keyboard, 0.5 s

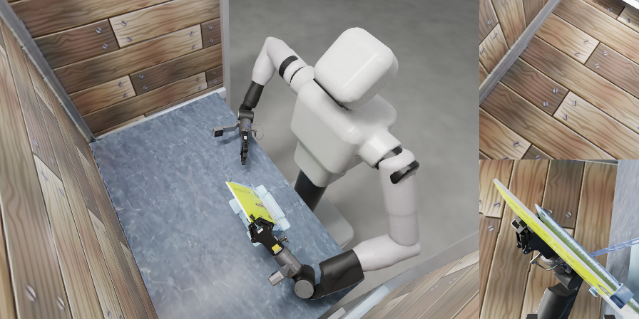R 20 970 658, 0 -10 -100, -11 99 -9, 44. L 36 869 353, -65 -35 67, 71 -58 39, 7. Camera 1075, 0 83 56, 100 0 0

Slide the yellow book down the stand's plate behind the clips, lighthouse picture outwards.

L> f1 w1 x7
